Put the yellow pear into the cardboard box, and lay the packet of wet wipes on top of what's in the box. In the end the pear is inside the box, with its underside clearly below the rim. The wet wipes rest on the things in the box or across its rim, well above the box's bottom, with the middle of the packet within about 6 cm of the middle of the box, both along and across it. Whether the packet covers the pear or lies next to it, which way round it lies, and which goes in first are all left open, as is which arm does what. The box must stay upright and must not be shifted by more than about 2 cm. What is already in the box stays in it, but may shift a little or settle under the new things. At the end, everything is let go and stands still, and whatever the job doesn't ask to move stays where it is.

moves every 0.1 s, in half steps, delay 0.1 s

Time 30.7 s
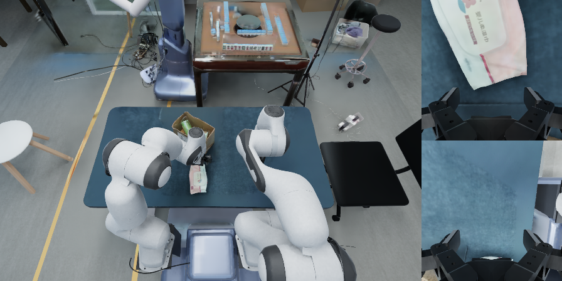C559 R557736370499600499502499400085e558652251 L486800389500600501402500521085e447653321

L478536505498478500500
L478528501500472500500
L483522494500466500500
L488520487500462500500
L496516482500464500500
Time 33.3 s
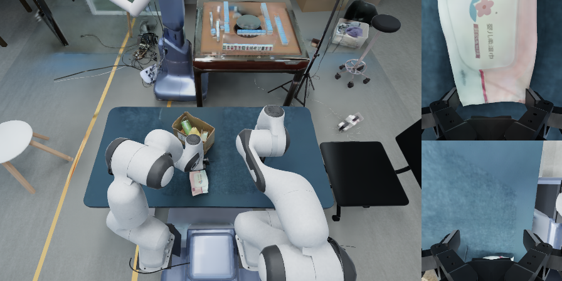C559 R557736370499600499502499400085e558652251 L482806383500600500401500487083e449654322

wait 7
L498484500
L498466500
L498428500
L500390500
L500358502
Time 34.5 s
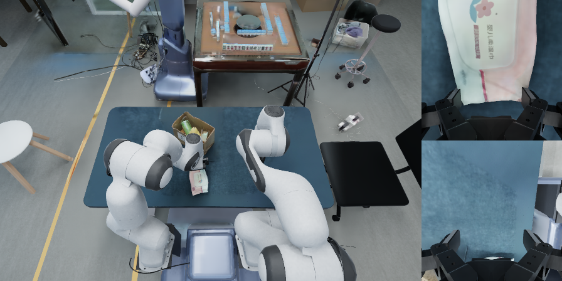C559 R557736370499600499502499400085e558652251 L482803383499600500401499486075e447652318

L502340500
L500334500
L498336498502506498500
L498384500502506498500
L498428502502506498500
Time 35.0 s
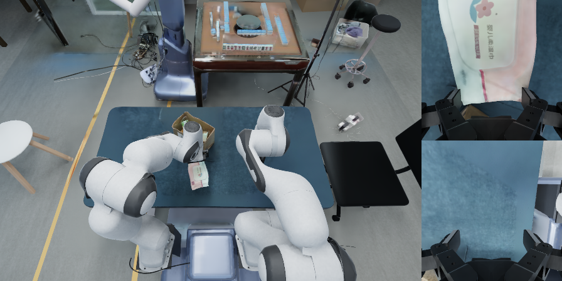C559 R557736370499600499502499400085e558652251 L482777383499600500401499484075e439645300

L500470504500506498500
L500492502498508498500
L500500502498508500500
L500500504498506500500
L500498504
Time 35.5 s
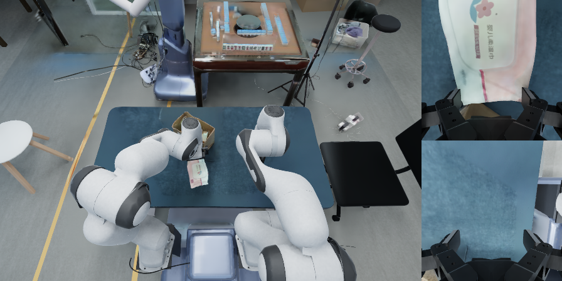C559 R557736370499600499502499400085e558652251 L482771382500600501401500485075e437644293

L501498506
L501498506
L503498506
L503498506
L505498505
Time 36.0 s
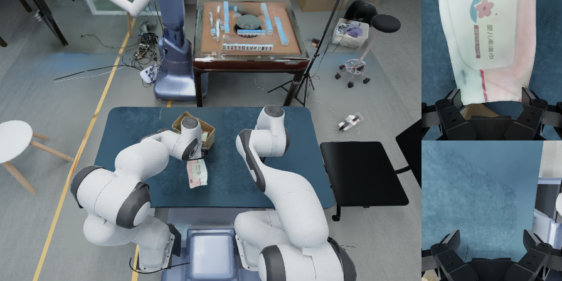C559 R557736370499600499502499400085e558652251 L482771382500600501401500486075e437644293

L502500504
hold
hold
hold
hold
hold
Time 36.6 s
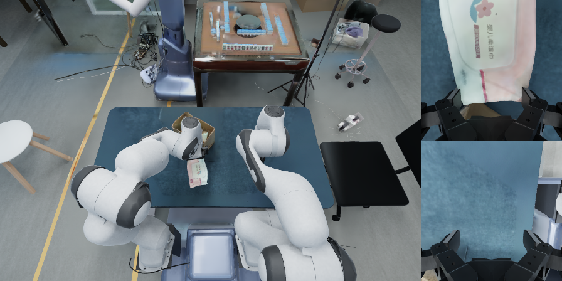C559 R557736370499600499502499400085e558652251 L482771383500600501401500486075e437644294

hold
hold
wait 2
L500472500500502500500
L500446500500504500500
L500402502500514500500
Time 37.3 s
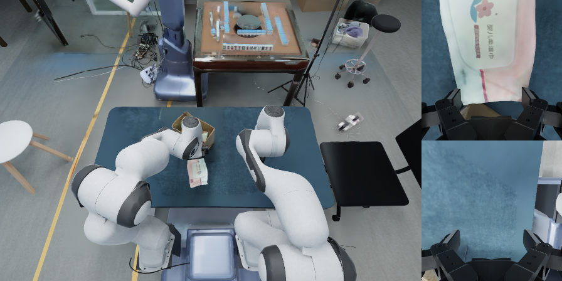C559 R557736370499600499502499400085e558652251 L482770383499600500401499487075e437644294

L498366502502524498500
L493370525504528498500
L487390546504528498500
L483422560504528498500
L483460575502524500500
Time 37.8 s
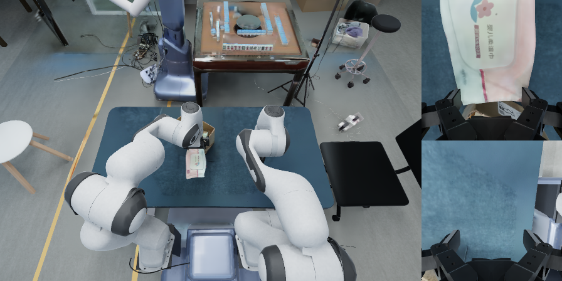C559 R557736370499600499502499400085e558652251 L484753388500600500400500499075e435644289

L484486586500522502500
L485504596498522504500
L489510578496516504500
L490512582496516504500
L490506586498518504500
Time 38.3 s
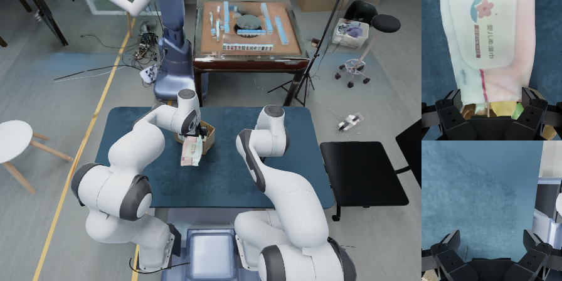C559 R557736370499600499502499400085e558652251 L482748403502600501401502514075e437645298

L489502596500520504500
L489498576500516504500
L487498580501516506500
L488498584501518506500
L487496594501520506500
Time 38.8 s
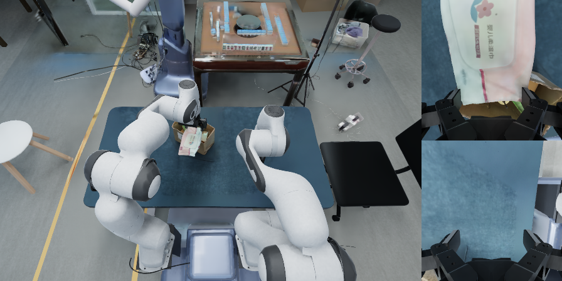C559 R557736370499600499502499400085e558652251 L481750417502600500403502524075e441648310

L487496576501516506500
L486498582501516506500
L486498586501516506500
L485496596501520506500
L487494578501516506500
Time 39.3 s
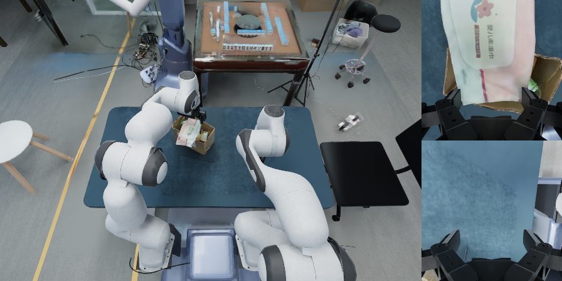C559 R557736370499600499502499400085e558652251 L480750431502600500406502534075e443653322

L488494584501516506500
L488494588501516506500
L488492600502520504500
L490492582502516504500
L490522566503516506500
